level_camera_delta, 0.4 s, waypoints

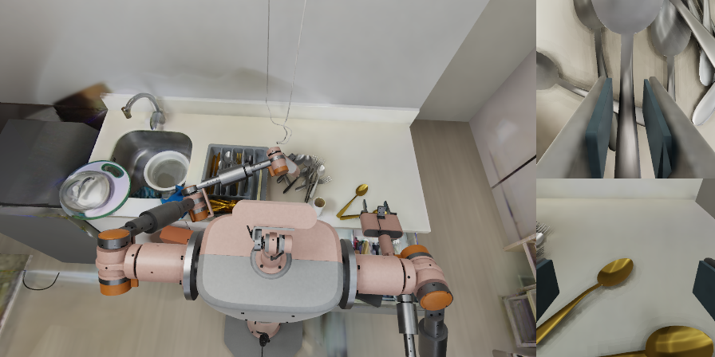R 460 1175 543, 7 34 94, 100 -2 -7, 78. L 118 1217 732, 27 91 30, 73 1 -68, 17. Camera 1293, 2 87 49, 100 -2 0

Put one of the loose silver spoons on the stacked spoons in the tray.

R502502500500500500500 L353478508501463501483
